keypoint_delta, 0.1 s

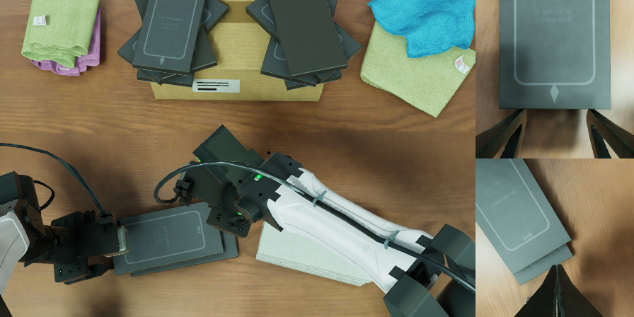R -27 820 216, -31 94 12, 33 -1 94, 0. L -233 877 154, 44 89 9, 19 1 -98, 61. Camera 904, 0 94 35, 100 0 0

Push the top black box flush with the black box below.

L511501498509495492504501500
